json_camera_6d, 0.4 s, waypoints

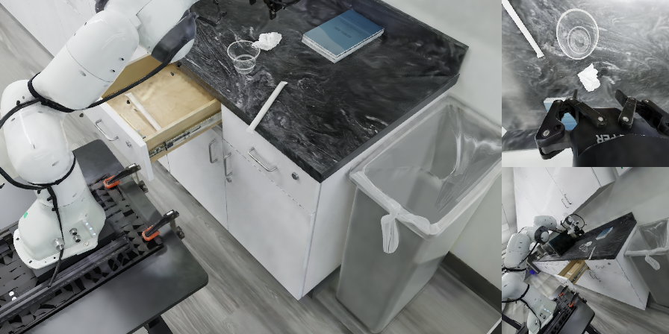R 36 -472 1540, 7 52 85, -66 -62 44, 87. Camera 1008, 0 -65 -76
{"arm": {"position": [0.036, -0.472, 1.540], "rotation": [-0.751, 0.590, -0.297, -0.657, -0.616, 0.435], "gripper": 0.087}}

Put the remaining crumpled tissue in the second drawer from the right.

{"arm": {"position": [0.041, -0.459, 1.557], "rotation": [-0.752, 0.583, -0.306, -0.653, -0.597, 0.467], "gripper": 0.087}}
